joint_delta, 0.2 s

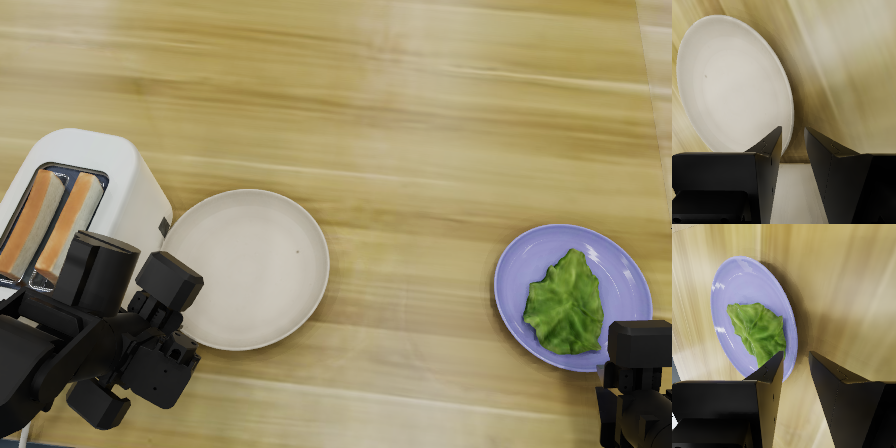R joints -35 66 41 -38 -24 53, 256 -342 55, 58 9 -81, -80 -11 -58, 23. L joints -16 68 49 -48 5 101, 253 161 66, 36 -20 -91, -80 43 -41, 20. Camera 88 -53 728, 44 5 -89, 11 -99 0

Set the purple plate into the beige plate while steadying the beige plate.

R525532479562513529501 L492531475554495498500
